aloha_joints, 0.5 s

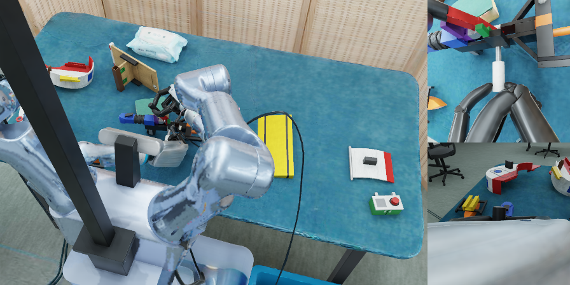R joints 107 -114 -38 -75 -16 73 -294, 383 99 124, -32 91 -28, 95 32 -4, 14, tips -5 100 108, -24 111 137, -25 80 84, -39 82 69, -57 80 62. L joints -39 -109 -10 -99 44 50 162, 324 45 44, 47 42 -77, 18 -91 -39, 14, tips 24 95 109, 55 109 136, 46 80 85, 53 84 62, 67 80 48. Camera -353 -277 1058, 57 15 -80, 27 -96 1
[-0.688, -1.898, -0.173, -1.735, 0.762, 0.873, 2.825, 0.14, 0.024, 0.095, 0.109, 0.055, 0.109, 0.136, 0.046, 0.080, 0.085, 0.053, 0.084, 0.062, 0.067, 0.080, 0.048, 1.864, -1.993, -0.661, -1.317, -0.283, 1.276, -5.137, 0.13, -0.005, 0.100, 0.108, -0.024, 0.111, 0.137, -0.025, 0.080, 0.084, -0.039, 0.082, 0.069, -0.057, 0.080, 0.062]

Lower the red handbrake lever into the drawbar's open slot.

[-0.695, -1.895, -0.177, -1.731, 0.758, 0.870, 2.820, 0.00, 0.024, 0.095, 0.109, 0.054, 0.108, 0.136, 0.046, 0.080, 0.085, 0.053, 0.084, 0.062, 0.067, 0.080, 0.048, 1.863, -1.991, -0.662, -1.319, -0.289, 1.277, -5.133, 0.00, -0.005, 0.100, 0.108, -0.024, 0.111, 0.137, -0.025, 0.080, 0.084, -0.039, 0.082, 0.069, -0.057, 0.080, 0.062]
